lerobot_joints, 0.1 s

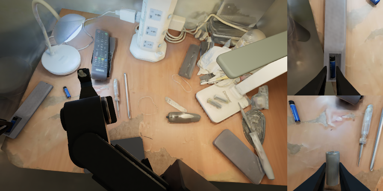R joints -43 -4 53 -63 -27 -39 78, 530 34 52, 30 5 -95, 15 -99 0, 23. L joints 30 -30 -23 72 39 -17 -67, 524 274 35, 37 -22 -90, -46 -89 3, 16. Camera 399 -29 480, 38 -17 -91, -13 -98 13
{"right_j1.pos": -43.5, "right_j2.pos": -4.2, "right_j3.pos": 52.5, "right_j4.pos": -62.9, "right_j5.pos": -27.4, "right_j6.pos": -38.8, "right_j7.pos": 78.2, "right_grip.pos": 23, "left_j1.pos": 29.5, "left_j2.pos": -30.2, "left_j3.pos": -23.4, "left_j4.pos": 72.4, "left_j5.pos": 38.8, "left_j6.pos": -17.2, "left_j7.pos": -67.4, "left_grip.pos": 16}

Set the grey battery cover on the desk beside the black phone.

{"right_j1.pos": -45.1, "right_j2.pos": -7.5, "right_j3.pos": 57.5, "right_j4.pos": -61.3, "right_j5.pos": -29.2, "right_j6.pos": -43.3, "right_j7.pos": 77.3, "right_grip.pos": 21, "left_j1.pos": 29.7, "left_j2.pos": -29.9, "left_j3.pos": -23.7, "left_j4.pos": 72.2, "left_j5.pos": 38.5, "left_j6.pos": -17.3, "left_j7.pos": -67.3, "left_grip.pos": 16}
